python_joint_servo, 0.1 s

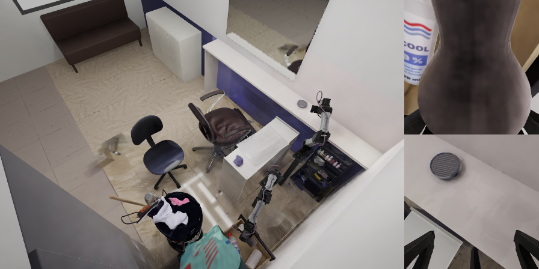R joints -55 64 80 -66 0 0, 158 -459 592, 37 -53 -76, -82 -57 -1, 89. L joints 111 159 122 -46 -14 107, -226 707 174, -27 2 -96, 7 -100 -4, 66. Camera -263 1209 2139, 45 -35 -82, -61 -79 0
right.servo_j([-0.968, 1.113, 1.393, -1.146, -0.005, -0.001])
right.gripper.move(0.089)
left.servo_j([1.934, 2.770, 2.125, -0.802, -0.251, 1.876])
left.gripper.move(0.066)

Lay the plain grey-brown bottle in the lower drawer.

right.gripper.move(0.090)
left.servo_j([1.931, 2.934, 2.195, -0.634, -0.265, 1.904])
left.gripper.move(0.025)
